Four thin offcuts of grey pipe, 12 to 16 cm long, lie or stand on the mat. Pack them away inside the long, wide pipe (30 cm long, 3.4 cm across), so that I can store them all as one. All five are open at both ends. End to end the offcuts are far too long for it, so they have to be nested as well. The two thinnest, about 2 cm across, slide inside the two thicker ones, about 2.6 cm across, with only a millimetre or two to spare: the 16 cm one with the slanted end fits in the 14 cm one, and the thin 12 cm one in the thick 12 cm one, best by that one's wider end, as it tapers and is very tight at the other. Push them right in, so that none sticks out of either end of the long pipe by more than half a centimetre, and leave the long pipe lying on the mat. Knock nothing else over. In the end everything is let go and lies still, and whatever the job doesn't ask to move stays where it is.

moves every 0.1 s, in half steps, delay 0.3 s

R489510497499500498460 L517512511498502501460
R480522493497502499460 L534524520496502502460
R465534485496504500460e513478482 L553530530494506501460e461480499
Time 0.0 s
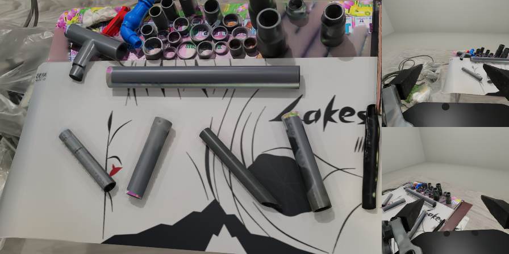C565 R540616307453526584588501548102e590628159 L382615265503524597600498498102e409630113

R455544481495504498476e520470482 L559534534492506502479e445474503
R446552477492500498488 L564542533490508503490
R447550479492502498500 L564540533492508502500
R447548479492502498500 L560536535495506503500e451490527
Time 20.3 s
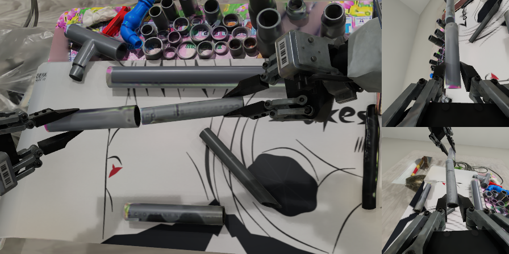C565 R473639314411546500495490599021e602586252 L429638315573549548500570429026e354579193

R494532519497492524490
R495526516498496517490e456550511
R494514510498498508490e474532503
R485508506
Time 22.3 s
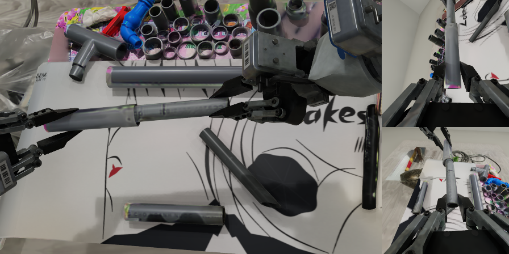C565 R469638315419558506502492600021e600586254 L428638315573549548500570429026e354580193

R495498498
R495498498
R496500497
R496500497
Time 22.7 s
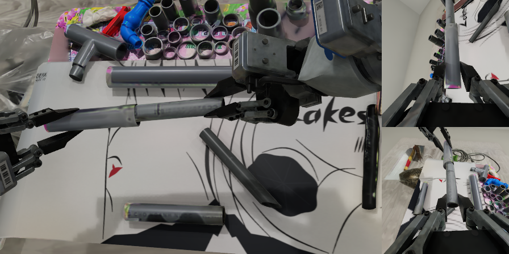C565 R468637314420560507503491600021e600586255 L429638315573549548500570429026e354580193

R497500499
R497498499
hold
R486500499
R472500499
R457500501
R451500502
R446502502
R446502502
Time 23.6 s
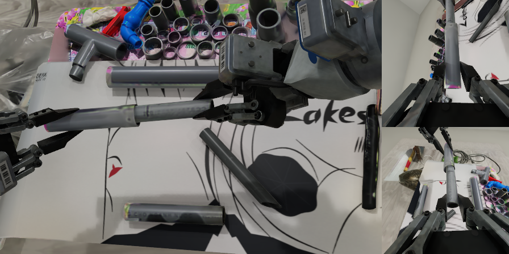C565 R463637314420559507502491600021e597587256 L429638315573549548500570429026e354580193

R456502503
R465502503
R486502503500500500514
R499502503500500500512
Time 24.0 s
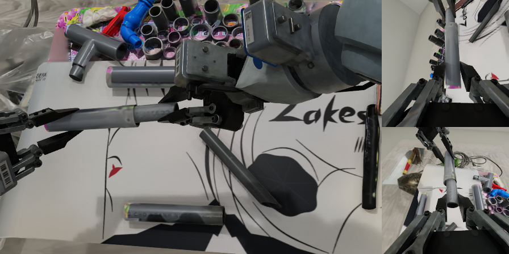C565 R452637314420559507502491600021e591589261 L429638315573549548500570429026e354580193

R517504502499502485510
R529508503500504470500
R529500503503502469500
R529502498502500470500e487442523
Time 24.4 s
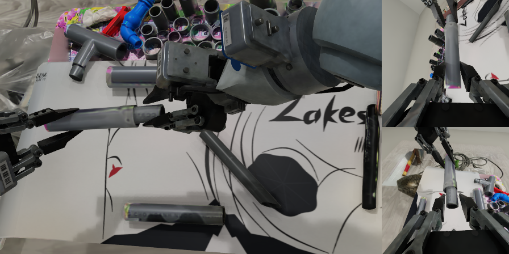C565 R450638314421561507502492600030e588589264 L429638315573549548500570429026e354580193

R531504499501502468500e483432523
R533504502501502468500
R519506501501500481476
R515512510502500492476e490444508
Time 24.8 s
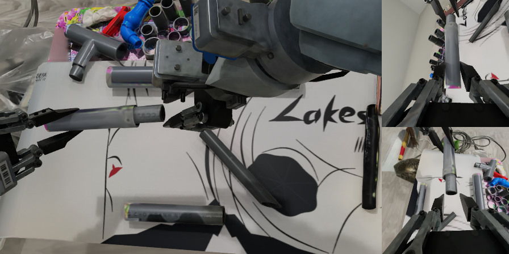C565 R456639314436577508502491600031e586580267 L429638315573549548500570429026e354580193

R479514507501502497484e472468515
R447506508
R445500500
R468502504
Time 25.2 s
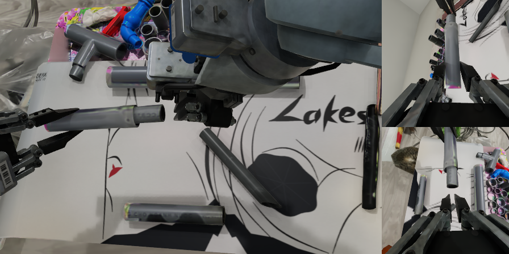C565 R457640314444583508502491600008e582568271 L429638315573549548500570429026e354580193

R480506504e474470510
R483506502e475460509
R493502508
R509494509
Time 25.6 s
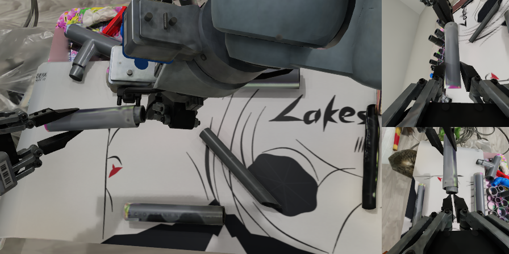C565 R448640314445583509502491600006e575566274 L429638315573549548500570429026e354580193

R518486504
R538472502e524448482
R553464501e532436476
R549468507501500497539
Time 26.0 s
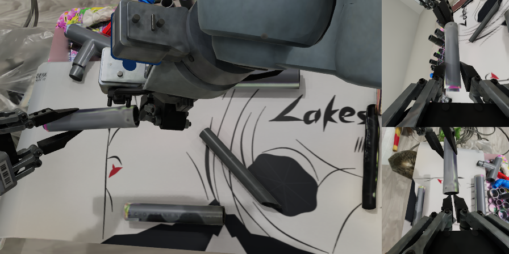C565 R447640314445583509502491600006e573560275 L428638315573549548500570429026e354580193

R534480504500500500539
R516494500500500500529
R510500501502500499511e502482495
R504502500e496482497
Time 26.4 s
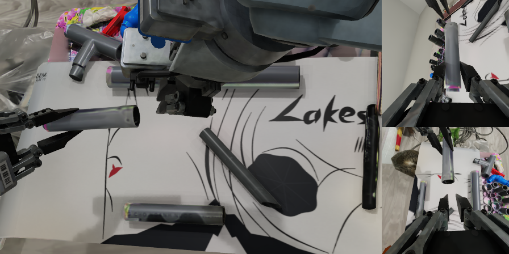C565 R455634315445583509502491600025e578552272 L429638315573549548500570429026e354580193

R504500500
R503502501
hold
hold
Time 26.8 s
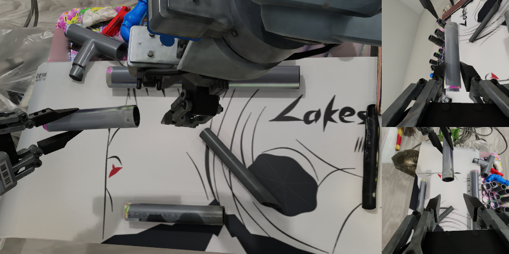C565 R456633314445583509501490600044e579550270 L429638315573549548500570429026e354580193

hold
R511510492498504501500 L498506501496498500490
R519518485498508501500 L498510501491496500490
R533532468499510503500e536498478 L497520504482494501490
R540540456500512504500e545498471 L495526507478492501490
R539536458499510503500 L493522508482492501490
R536534457500512504500 L493524508479492500490
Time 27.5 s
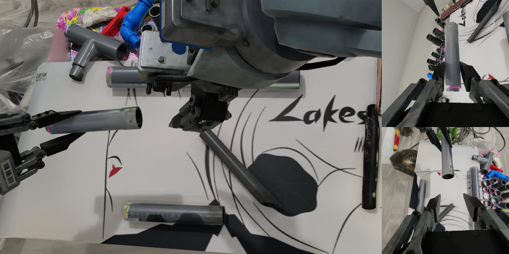C565 R459635313444582511506490599045e582551269 L429639315572551547502566425026e354580194

R538536457501516506500 L493530508472490499490
R533534457497512504500e532500476 L493524508479492500490
R525530459497512504500e524496478 L490526508478490498490
R532526467501516506500 L490536508469488497490
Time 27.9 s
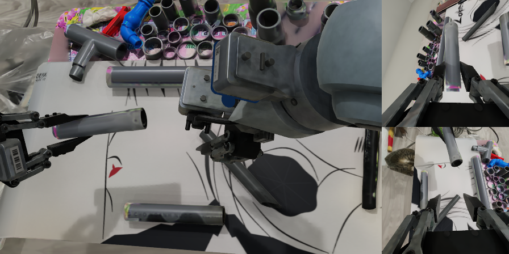C565 R467642307443580519516489598045e591552263 L429645316570558541506553415026e356580199

R533532461499518507500 L494540510466488496490
R531532460498520508500 L489538513467486498490e524520539
R522526465498520508500 L486540512466486496490e526524538
R521524468499520507500e519514481 L493538513467486493490
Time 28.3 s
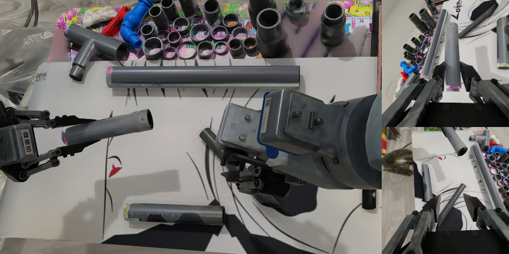C565 R473648301443578525528489595045e598555258 L430651316570564533513535407026e359581205

R515518473499520507500e515512485 L491542512469488494490
R516518475498520505500 L490544510472488495490
R512514480499520507500 L488554507483490498490
R512514480499518507500 L489556504491494500490
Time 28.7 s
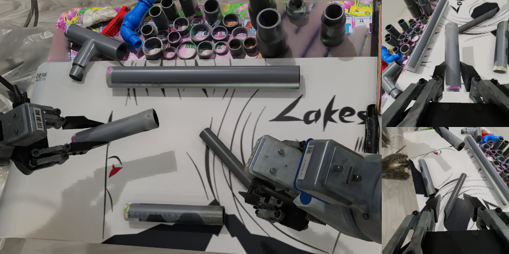C565 R478653296443575535542491590045e603559253 L429658318570568523521511403026e364584213

R511512483499520507500 L491552500
R509510484499520507500 L494542501
R507510483498520508500 L494528501
R506510485498520508500 L494520501
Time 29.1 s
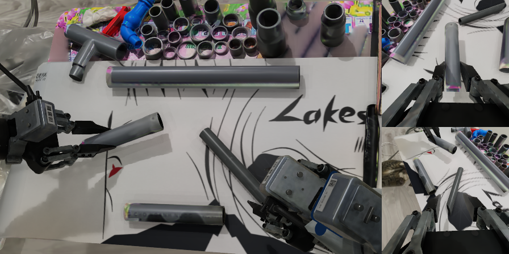C565 R481655294445572544556492583045e605563251 L429668319570569519526500403026e368588219

R507510487499520507500 L494510501500500500518
R504508486499518507500 L493508499500500500518
R503510485499518507500 L490494499498498501516
R504508486499518507500e491532509 L488476500498498501505
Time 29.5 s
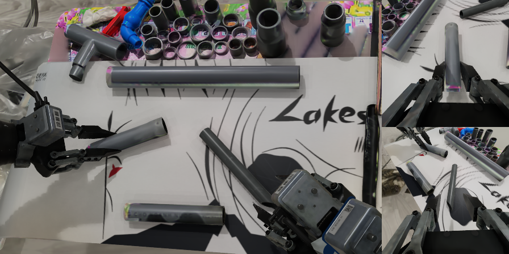C565 R483657293449569552568495573045e605566252 L429672319570568519526500403026e370590220

R500506488497512504500e496526505 L487460498
R498502492 L488456500e488492486
R498500496501502502500 L491460500e489494488
L494468501
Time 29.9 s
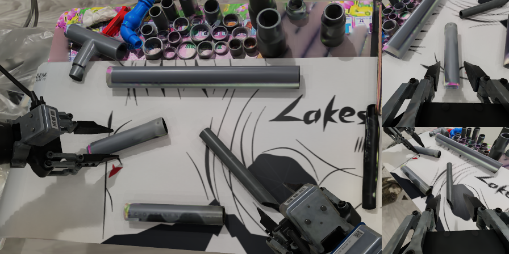C565 R485658291453566559577498563045e603570253 L428670318570569518526499404042e369589219

R500502496500502500500 L492478498
L493482499
R496500497 L494484501
L496486500
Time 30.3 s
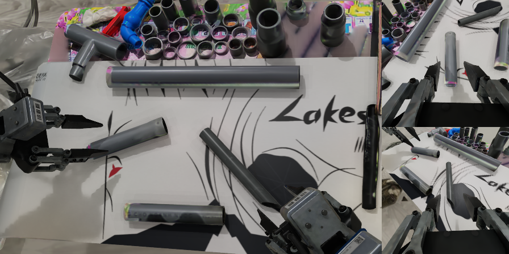C565 R485658291454566560579499562045e603572254 L426663318570569518526499403042e367587217

L494484501
L493484499
L494484501
L496490500
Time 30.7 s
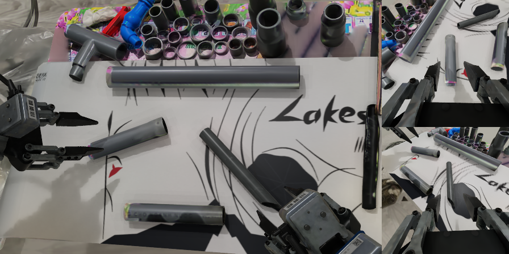C565 R485658291454566560579499562045e603572254 L426660318570569518526499403042e367586217

L496496500
L496498500
L496498500
L496498500
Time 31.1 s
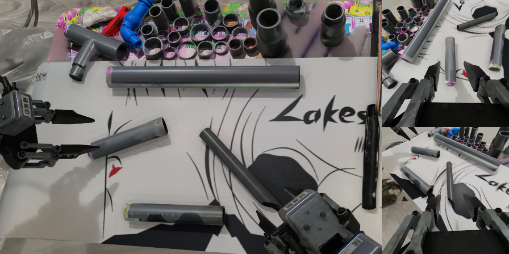C565 R485658291454566560579499562045e603572254 L425658318570569518526499403042e366585216

L496498500
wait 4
L502500492500502500507
L506502481500504500507
L512502464502506499505
L516504450502508499500
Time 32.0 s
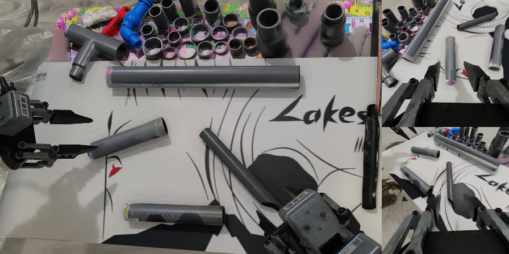C565 R485658291454566560579499561045e603572254 L425658317570569518526499404043e366585215

L518506445499510498500
L520506448499512498500
L516506455499512498500
L514508458499512498500
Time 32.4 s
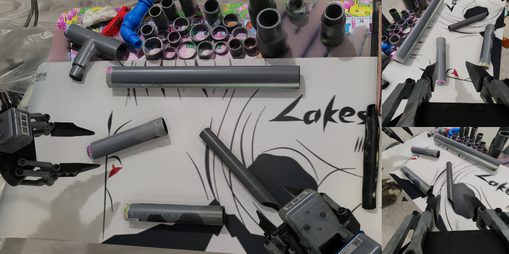C565 R485658291454566560579499561045e603572254 L427657311571568516522500403049e363585211

L511506466499512498500
L509506470499510498500
L507506476499510498500
L505508477499510498500
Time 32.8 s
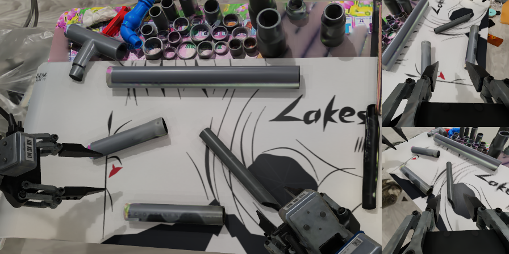C565 R485658291454566560579499561045e603572254 L430657302574567510514499401049e361585208

L506508481499510498500
L505506484499510498500
L504506486500510500500
L502506487500510500500
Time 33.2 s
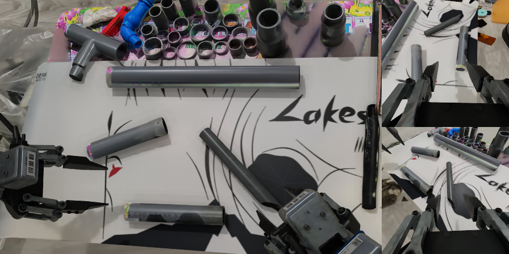C565 R485658291454566560579499561045e603572254 L431657298575566505507499400049e361585208

L502506487501510497500
L501506490501510497500e505488513
L501506490499510498500e506486515
L499506489498510501500
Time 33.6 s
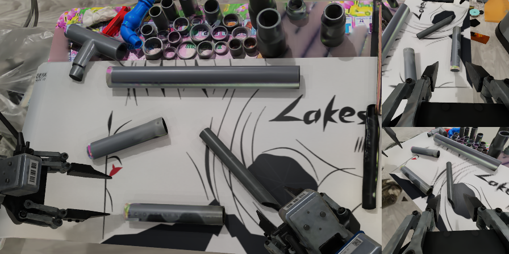C565 R485658291454566560579499561045e603572254 L432658295576565499499499400049e362585209

L499504494
L500504496500504500500
hold
Le500490504
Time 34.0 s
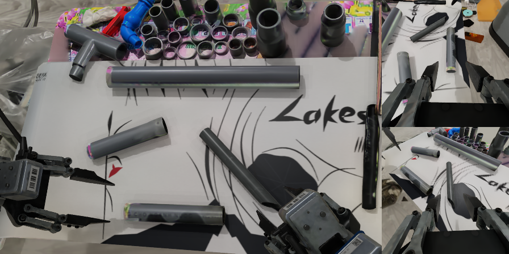C565 R485658291454566560579499561045e603572254 L433658292577564494493499400049e363584211

Le500490504
L498504501
hold
hold
